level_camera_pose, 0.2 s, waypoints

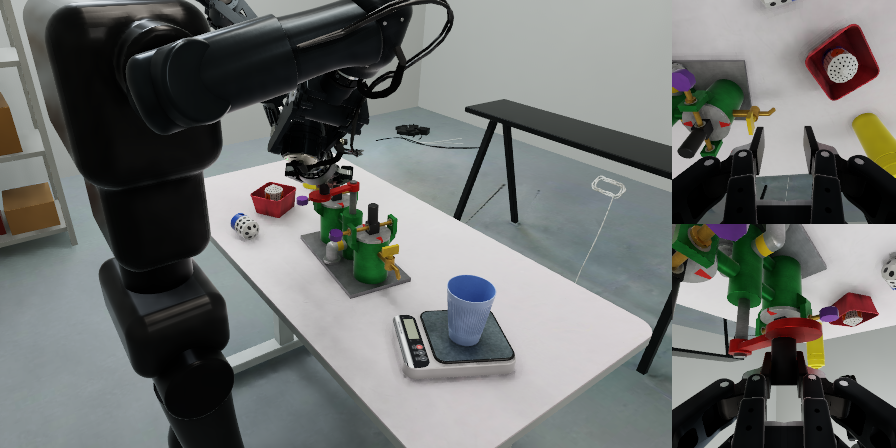R -23 433 984, 12 62 78, -99 0 16, 24. L -123 426 1205, 20 98 6, -42 3 90, 38. Camera 652, 0 48 88, 100 0 0
R494608496512562578401500516024 L469607551520598506458503590038

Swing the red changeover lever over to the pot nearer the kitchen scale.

R501608491512562577401500516019 L471608551520598506458503590038
